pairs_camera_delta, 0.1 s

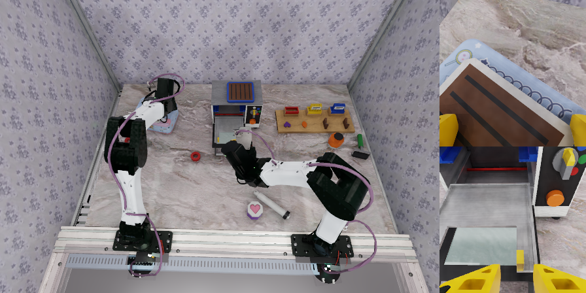R 77 -17 941, 0 -54 84, 100 0 0, 24. L -267 -180 1076, -37 -18 91, 90 -30 31, 79. Camera 906, -2 -53 -85

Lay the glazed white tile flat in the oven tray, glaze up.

R: position x=+0 y=+0 z=+0 rotation rx=+0.0 ry=+0.1 rz=+0.0 grip=+1 | L: position x=-12 y=+7 z=-8 rotation rx=-1.0 ry=-0.8 rz=-1.2 grip=+1
